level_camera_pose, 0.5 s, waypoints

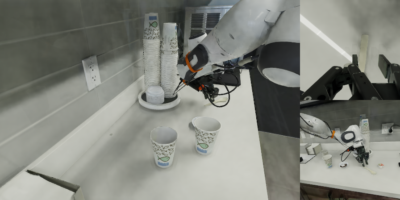R 291 441 818, 31 94 15, -43 -1 90, 36. Camera 475, -2 47 88, 100 4 0
R573610454531594515457499590036

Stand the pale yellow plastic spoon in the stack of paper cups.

R573618453532594514460500592036
